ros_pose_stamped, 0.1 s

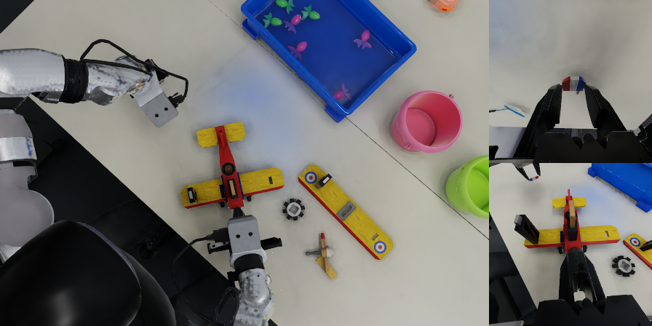R 197 -53 78, 48 66 -58, 80 -60 -2, 0. L 276 246 46, 16 14 -98, -95 29 -11, 32. Camera 192 -68 905, 10 8 -99, 65 -76 0
right_pose: {position: {x: 0.1967, y: -0.0530, z: 0.0782}, orientation: {x: -0.796, y: -0.393, z: -0.409, w: 0.212}}
right_gripper: {position: 0.0000}
left_pose: {position: {x: 0.2756, y: 0.2456, z: 0.0464}, orientation: {x: -0.595, y: 0.797, z: 0.007, w: 0.105}}
left_gripper: {position: 0.0319}

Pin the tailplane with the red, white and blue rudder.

left_pose: {position: {x: 0.2826, y: 0.2226, z: 0.0564}, orientation: {x: -0.632, y: 0.770, z: -0.066, w: 0.050}}
left_gripper: {position: 0.0000}
